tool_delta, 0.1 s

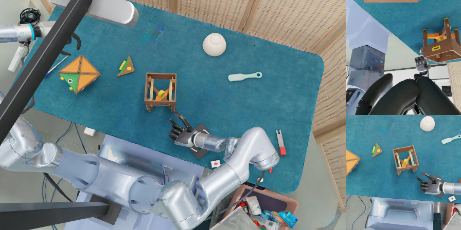R 7 1102 334, -35 -4 94, -28 96 -6, 63, tips -26 81 130, -41 131 149, -39 76 93, -50 75 74, -64 75 60. L -380 945 552, 51 64 -57, 74 1 67, 30, tips 11 94 121, 34 115 149, 30 72 85, 43 78 70, 57 75 56. Camera 1224, 0 95 30, 100 0 0

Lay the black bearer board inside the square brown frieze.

R507499487503514515506i500500500 L500500500500500500504t500500499i500499500r500500500
